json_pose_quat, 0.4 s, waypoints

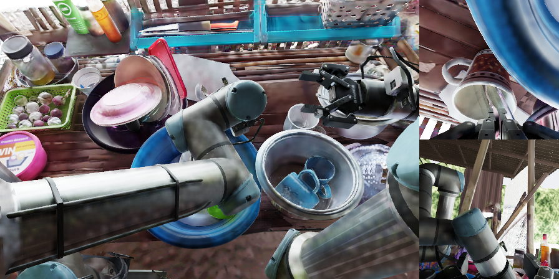R 414 -175 339, -1 99 10, 99 0 10, 74. L 522 14 141, 56 22 -80, -47 88 -8, 8. Camera 66 -17 768, 46 6 -89, 8 -100 -3
{"right": {"position": [0.414, -0.175, 0.339], "rotation": [0.498, -0.447, -0.500, -0.550], "gripper": 0.074}, "left": {"position": [0.522, 0.014, 0.141], "rotation": [0.315, -0.242, 0.917, 0.039], "gripper": 0.008}}

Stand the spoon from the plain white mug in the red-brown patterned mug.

{"right": {"rotation": [0.498, -0.448, -0.500, -0.550], "gripper": 0.075}, "left": {"position": [0.522, 0.013, 0.141], "rotation": [0.311, -0.240, 0.919, 0.039], "gripper": 0.028}}
